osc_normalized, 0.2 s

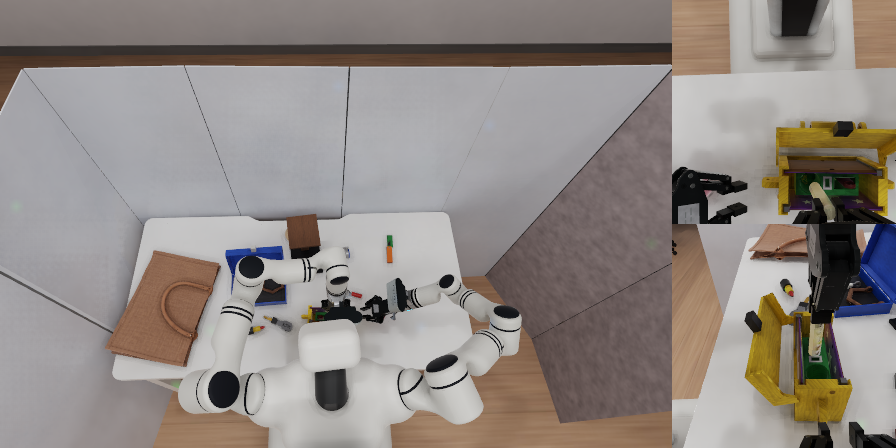R 284 -118 83, 2 72 -70, 100 -2 0, 21. L 276 -22 147, -1 -2 -100, 0 100 -2, 13. Camera -106 12 1395, 49 -3 -87, -3 -100 2

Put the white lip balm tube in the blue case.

[0.000, 0.000, 0.000, 0.000, 0.000, 0.000, 0.30, 0.032, 0.057, 0.073, -0.081, 0.031, 0.147, 1.00]
